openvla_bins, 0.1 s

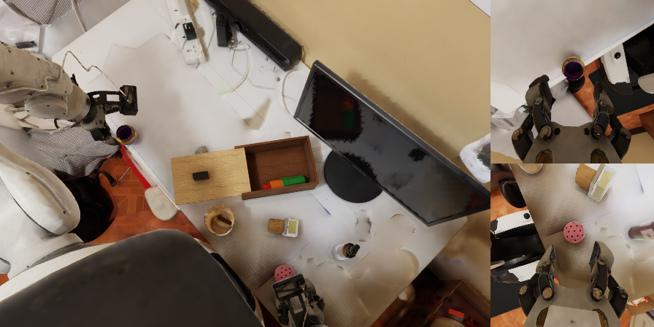R 112 308 933, -22 -37 90, 94 -34 9, 70. L -345 -94 1014, 25 22 94, 16 95 -27, 78. Camera 1041, 0 -27 -96

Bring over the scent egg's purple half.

128 128 128 128 128 128 152 130 128 131 128 127 125 165
